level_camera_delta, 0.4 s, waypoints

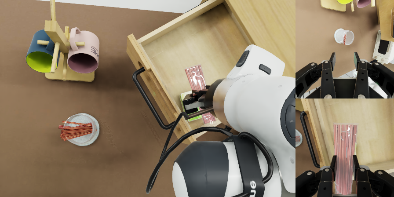R 174 629 74, -8 98 20, 95 1 32, 29. L -331 698 14, 61 79 0, 79 -61 1, 44. Camera 1010, 9 99 10, 100 -9 0

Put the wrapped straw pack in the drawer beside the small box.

R542513548499497498472 L500500500500500500501
